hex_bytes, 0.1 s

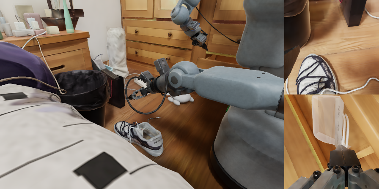R 422 222 981, 72 68 16, -66 73 -16, 0. L -27 358 628, -56 59 58, 72 0 69, 101. Camera 580, 0 49 87, 100 0 0

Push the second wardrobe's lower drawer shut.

80E8077C7800800800FFF800800800800800800000
